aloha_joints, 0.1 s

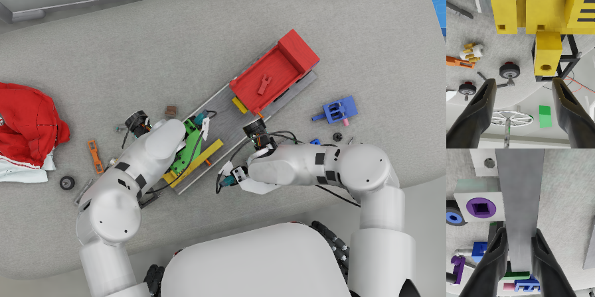R joints -74 -28 107 5 42 21 68, 259 -120 41, 19 -27 -94, 96 26 12, 16. L joints -91 13 -120 32 -94 -10 75, 287 120 87, -17 33 -93, -88 -47 -1, 38. Camera 204 9 1023, 9 -3 -100, -22 -97 1
[-1.581, 0.226, -2.097, 0.557, -1.647, -0.174, 1.317, 0.91, -1.284, -0.481, 1.874, 0.084, 0.738, 0.366, 1.187, 0.38]

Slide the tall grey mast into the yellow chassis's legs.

[-1.581, 0.226, -2.097, 0.557, -1.647, -0.174, 1.317, 0.91, -1.316, -0.509, 1.862, 0.020, 0.770, 0.365, 1.227, 0.00]
